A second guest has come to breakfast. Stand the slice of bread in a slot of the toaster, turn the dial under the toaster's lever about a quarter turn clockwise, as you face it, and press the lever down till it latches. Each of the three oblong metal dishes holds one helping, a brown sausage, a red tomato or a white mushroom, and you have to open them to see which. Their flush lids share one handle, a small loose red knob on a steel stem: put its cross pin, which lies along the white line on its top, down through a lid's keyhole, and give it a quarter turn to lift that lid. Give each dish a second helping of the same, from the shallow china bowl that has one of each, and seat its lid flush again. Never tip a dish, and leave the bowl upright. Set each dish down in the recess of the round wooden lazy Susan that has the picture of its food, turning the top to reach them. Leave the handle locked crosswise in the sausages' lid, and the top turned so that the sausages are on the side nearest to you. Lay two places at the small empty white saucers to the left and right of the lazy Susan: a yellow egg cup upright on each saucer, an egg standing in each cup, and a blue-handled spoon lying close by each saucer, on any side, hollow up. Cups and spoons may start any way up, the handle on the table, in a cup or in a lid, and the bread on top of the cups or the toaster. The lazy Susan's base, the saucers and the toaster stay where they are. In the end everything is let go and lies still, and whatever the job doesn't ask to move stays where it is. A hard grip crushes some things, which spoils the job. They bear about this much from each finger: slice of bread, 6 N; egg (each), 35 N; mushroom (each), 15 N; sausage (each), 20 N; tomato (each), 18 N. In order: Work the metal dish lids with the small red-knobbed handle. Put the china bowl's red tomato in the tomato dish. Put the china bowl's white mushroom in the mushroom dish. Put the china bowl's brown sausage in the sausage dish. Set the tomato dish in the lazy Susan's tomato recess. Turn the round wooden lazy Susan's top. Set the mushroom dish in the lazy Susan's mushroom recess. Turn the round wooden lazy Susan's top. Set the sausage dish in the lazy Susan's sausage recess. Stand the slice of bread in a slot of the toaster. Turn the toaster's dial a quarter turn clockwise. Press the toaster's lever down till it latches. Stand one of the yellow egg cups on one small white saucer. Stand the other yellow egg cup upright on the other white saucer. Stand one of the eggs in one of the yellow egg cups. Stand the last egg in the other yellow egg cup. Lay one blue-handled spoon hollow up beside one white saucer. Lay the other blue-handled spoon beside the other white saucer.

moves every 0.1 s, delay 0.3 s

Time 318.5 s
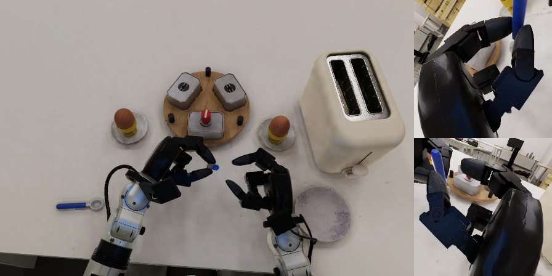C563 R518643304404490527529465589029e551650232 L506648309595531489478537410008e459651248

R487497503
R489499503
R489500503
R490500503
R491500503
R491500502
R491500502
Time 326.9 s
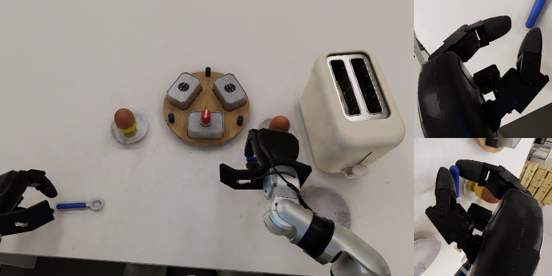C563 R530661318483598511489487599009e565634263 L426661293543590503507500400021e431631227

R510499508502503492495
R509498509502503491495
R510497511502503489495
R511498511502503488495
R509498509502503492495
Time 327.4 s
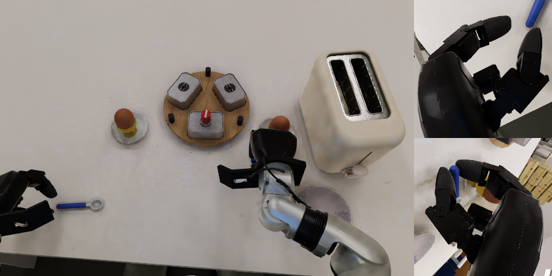C563 R533664319499600508488492599009e564632266 L426661293543590503507500400021e431631227

R507496508503503496495
R505493507503503499495
R504492508504502499495
R504492508504502499495
R504492508504502500495
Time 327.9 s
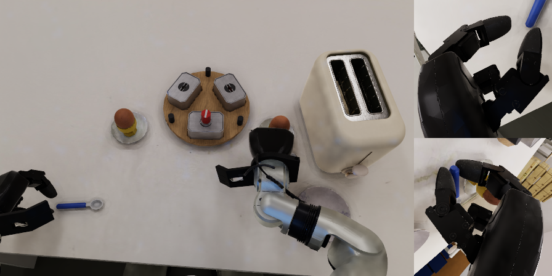C563 R535665320510599505488496599009e562630269 L426661293543590503507500400021e431631227

R503493506503502500495
R502495505
R502497503
hold
hold
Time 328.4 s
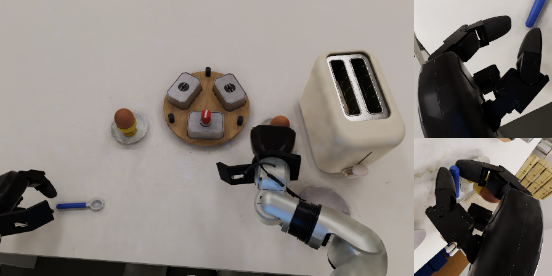C563 R536664322511599508489493599009e562630269 L426661293543590503507500400021e431631227

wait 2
R500505499
R500508499
R500510498
R500511498
R500511499
R500509499
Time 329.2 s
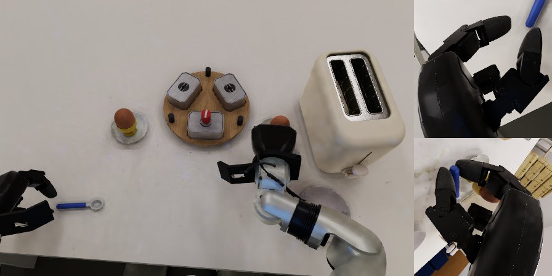C563 R536665322511599509490492599009e562630269 L426661293543590503507500400021e431631227

R500509499
R499510499
R499508499499500501519
R500505498499500501519
R500504497499500500514
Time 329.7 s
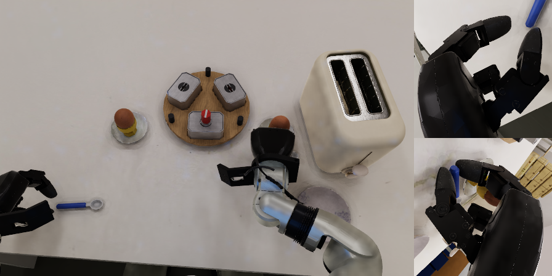C563 R536668322512599510490492599009e561632268 L426661293543590503507500400021e431631227

R500504497498500500509
R499504497498500500507
R499504497498499500506
R499503497499499500506
R499503498499499500506
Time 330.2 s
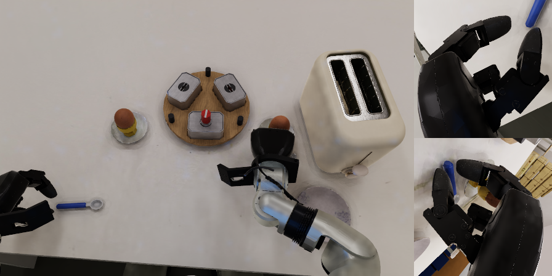C563 R536668322511599510490491599016e561633268 L426661293543590503507500400021e431631227

R500501499500500500505
R500501499500500500505
R500501499500500500505
R500500499500500500505
R500500499500500500505 L503506501
R500500499499500500505 L506513501
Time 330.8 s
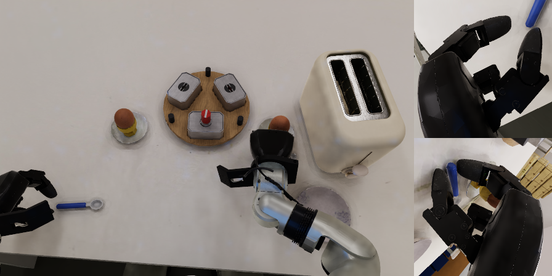C563 R536669322511599509489492599016e561633267 L426661293543590503507500400021e431631227

R500501500499500500505 L508516501
R500501500500500500505 L509517500499501499500
R500500500500500500505 L508514501
R500500500500500500505 L507513501
R500500500500500500505 L506511501
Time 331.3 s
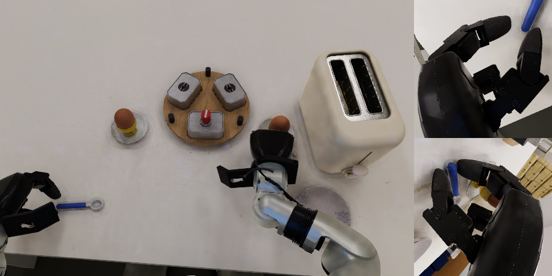C563 R536669322511599509489492599016e561633267 L427665293542591503507500400021e432633227

R500500500500500500505 L506509500
R500500500500500500505 L505506500500501499490
R500500500500500500505 L504504500500501499490
R500500500500500500505 L503504500500501499488
R500500500500500500505 L503504500500500499491
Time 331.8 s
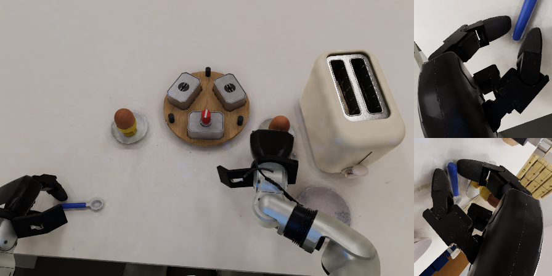C563 R536669322511599509489492599016e561633267 L429669293542591503507500400021e433634228

R500500500500500500505 L503503500500500499487
R500500500500500500505 L503502500500500499491
R500500500500500500505 L503502500
R500500500500500500505 L503502500
R500500500500500500505 L503502500
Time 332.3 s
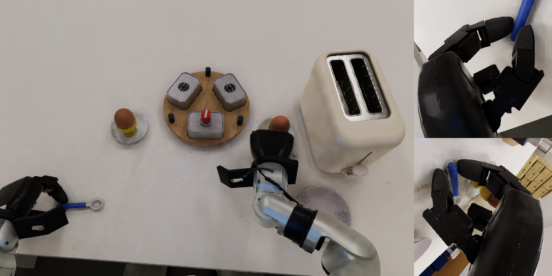C563 R536669322511599509489492599016e561633267 L429669293542591503507500400008e433634228

R500500500500500500505 L503499501
R500500500500500500505 L502496502
R500500500500500500505 L502491501
R500500500500500500505 L501486502
R500500500500500500505 L500477501
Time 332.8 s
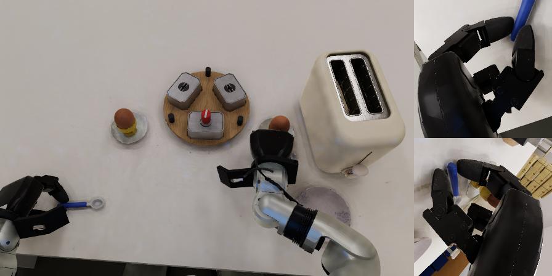C563 R536669322511599509489492599016e561633267 L429669293542590503507500400008e433634228

R500500500500500500505 L498471499
R500500500500500500505 L499478499
R500500500500500500505 L499486501
R500500500500500500505 L499493502
R500500500500500500505 L498495501
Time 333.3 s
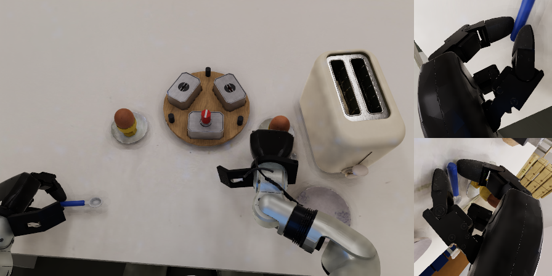C563 R536669322511599509489492599016e561633267 L430662293543590502506499400008e432633227

R500500500500500500505 L498496501
R500500500500500500505 L498496501
R500500500500500500505 L499497501
R500500500500500500505
R500500500500500500505
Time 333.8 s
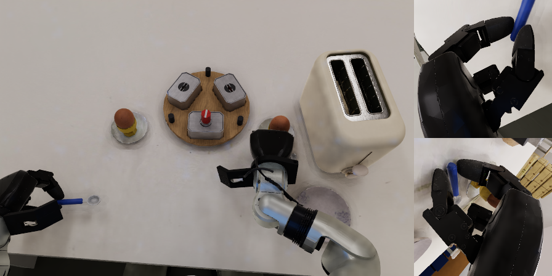C563 R536669322511599509489492599016e561633267 L430661293543590503507500400008e432632227

R500500500500500500505
R500500500500500500505
R500500500500500500505
R500494499500500500505 L507501513500501500496
R500487498500500500505 L515501526
R500485499500500500505 L515503525498501500496
R499480498502500501505 L515506524496501500496
R500477495502500501505 L517507528497501500496
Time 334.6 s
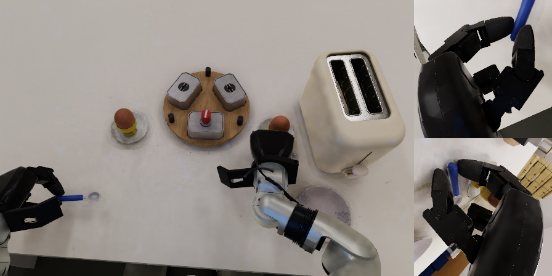C563 R536669321511599507490494599016e561633267 L431660296543590504506502400008e432632229

R500479495502499501505 L514507525
R502476488502499502505 L515509524497500500496
R504474481501499504505 L517509527497501500496
R503476483501499504505 L515507525
R504477480500498507505 L512510519497501501496
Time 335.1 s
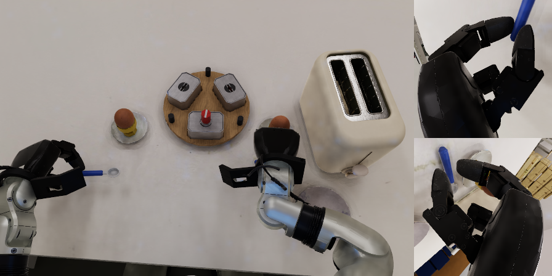C563 R537662318510599506490495599016e565629268 L439660309544590503504501400008e432635241

R509477476500499508505 L512511518497500500496
R510476474500499508505 L512509519
R511477474499498510505 L509510515
R515479473498498510505e522498461 L506512511
R516479474499498510505e520498456 L506511510499501501496
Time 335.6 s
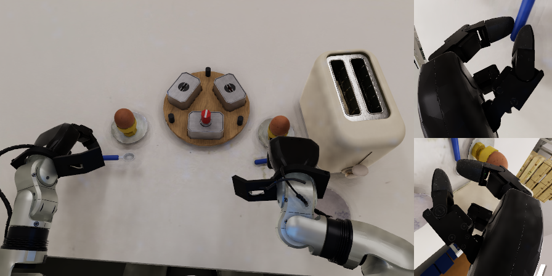C563 R541653308503600504490496599016e573624262 L445662319545589500502499400008e435636251

R518476478502497510505 L505509508
R522476480502497509505 L504508505
R521478482502497509505 L504508504
R512479493505497506505 L505505504
R511481495505498505505 L504504503
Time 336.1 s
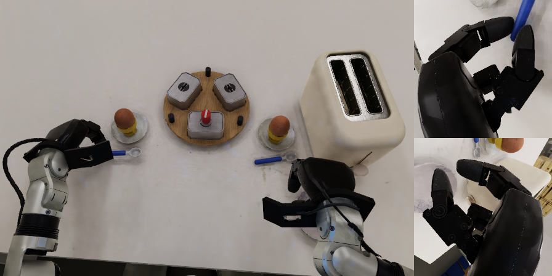C563 R551649292487599495492504600016e581622242 L447666322545589499503497400008e438637255

R512486495503499504505 L504502503
R515491491500500504505 L504503503
R513491494501499503505 L504503503
R510493495501499503505 L504502503
R508494496501500502505 L505501503
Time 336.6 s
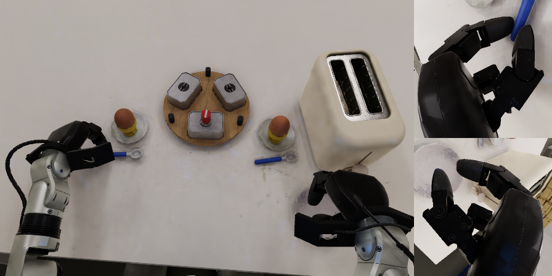C563 R557643287479598496489501599016e581620227 L447668322545589499503497400008e438637256

R507496496500500502505 L505501504
R507497495500500502505 L505501504
R507497495500500502505 L503501502
R507497495499500502505 L502501501
R504498497499500501505 L501501501501501500520
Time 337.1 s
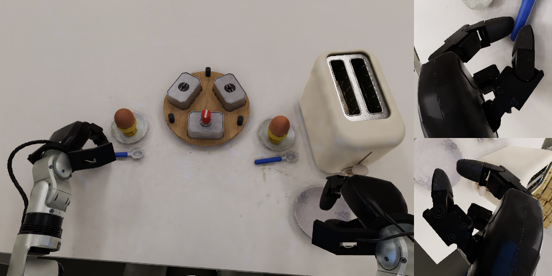C563 R560641285476597497488500599016e579621222 L447668323545589499503497400008e438638256

R502499499500500501505 L501501501500501500520
R501500500500501501505 L500500500500500500512
R501500500500501501505 L500500500500500500509
R501501500499501501505 L500500500500500500507
R501501500499501501505 L500500500500500500506
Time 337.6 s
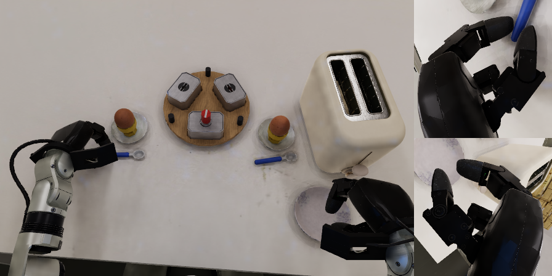C563 R561640283475597497488500599017e579621220 L448669323544590499502498400014e439638256

R500500500500501501505 L500500500500500500505
R500500500500500500505 L500500500500500500505
R500500500500500500505 L500500500500500500505
R499500500500499500505 L500500500500500500505
R500500500500500500505 L500500500500500500505
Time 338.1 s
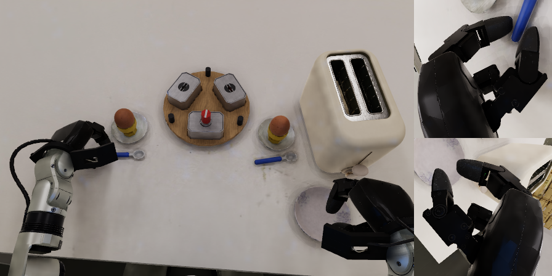C563 R562641283474596497489501599017e579621220 L448669323544590499502498400016e439637256

R500500500500500500505 L500500500500500500505
R500500500500500500505 L500500500500500500505
R500500500500500500505
R500500500500500500505 L497491500
R500500500500500500505 L494483501
R500500500500500500505 L489473497
R500500500500500500505 L484468493
R500500500500500500505 L481465482
R500500500500500500505 L478464473
R500500500500500500505 L476461463
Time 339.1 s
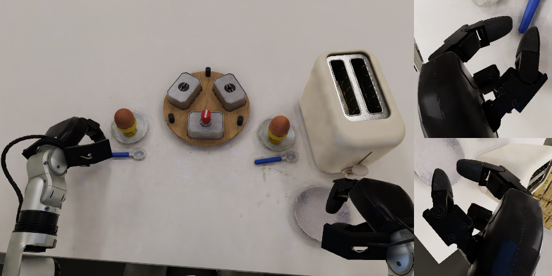C563 R562641283474596496489501599017e579621220 L445662322543590498501497400017e436635254

R500500500500500500505 L475458459
R500500500500500500505 L474457456
R500500500500500500505 L474455457503501499500
R500500500500500500505 L483467474503501500500
R500500500500500500505 L492480490504501500500
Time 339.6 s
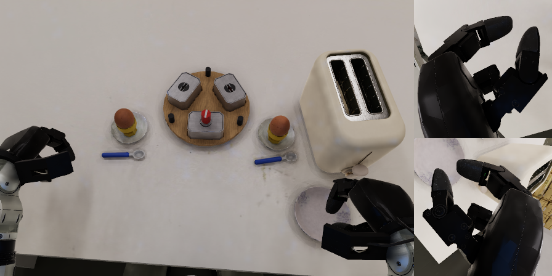C563 R562641283474596496489501599017e579621220 L433649306544590496502494400017e429629243

R500500500500500500505 L498491499
R500500500500500500505 L498496499
R500500500500500500505 L498498499
R500500500500500500505 L498498499
R500500500500500500505 L498499499
